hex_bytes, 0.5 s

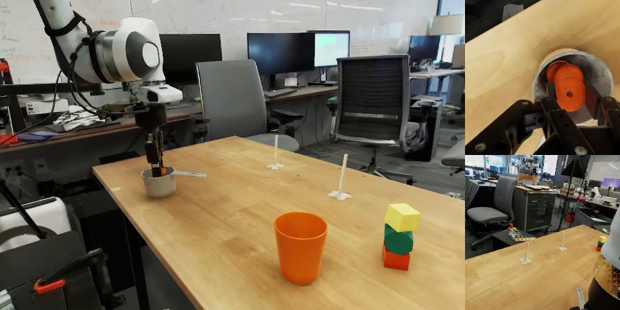R -202 246 698, 0 100 -2, -13 2 99, 36. Camera 313, -2 30 95, 100 5 0

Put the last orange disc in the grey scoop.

7FC804803800800800FD7
